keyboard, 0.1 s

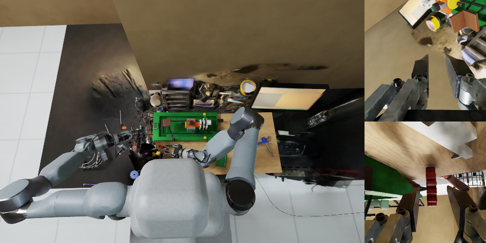R -122 1271 205, -80 53 28, -33 1 -94, 35. L -245 1062 271, 89 25 38, -41 83 39, 20. Camera 1460, -1 96 29, 100 1 0

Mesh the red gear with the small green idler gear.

R> a1 L> x1
